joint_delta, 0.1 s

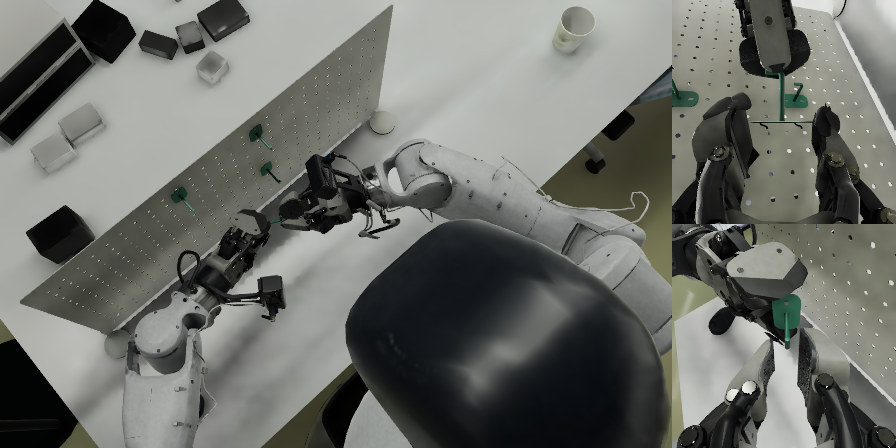R joints -76 -54 69 -103 -36 -33 26, 434 -63 217, 45 88 -17, 84 -48 -24, 18. L joints 46 -57 -33 -82 130 -4 36, 455 -22 213, 23 -96 -18, -22 13 -97, 45. Camera 140 91 1248, 21 -20 -96, -68 -73 0

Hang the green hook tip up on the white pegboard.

R508492495505498506504501 L500500500500500500500480
